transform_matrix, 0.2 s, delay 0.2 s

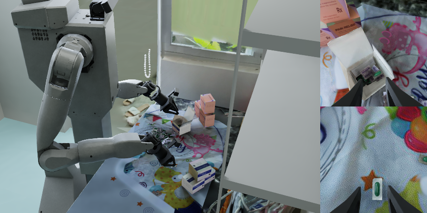R 433 -152 23, 51 27 -82, 47 -88 0, 34. L 434 136 133, 73 4 -68, 7 -100 1, 30. Camera 513 -1538 1311, -8 82 -56, 100 10 0
right matrix: 0.719 0.471 0.511 0.433 0.385 -0.882 0.270 -0.152 0.578 0.002 -0.816 0.023; gripper: 0.034
left matrix: 0.677 0.066 0.733 0.434 0.051 -0.998 0.042 0.136 0.735 0.009 -0.678 0.133; gripper: 0.030

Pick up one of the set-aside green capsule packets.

right matrix: 0.734 0.462 0.498 0.432 0.382 -0.887 0.260 -0.155 0.562 -0.001 -0.827 0.016; gripper: 0.033
left matrix: 0.677 0.066 0.733 0.434 0.051 -0.998 0.042 0.136 0.734 0.009 -0.679 0.133
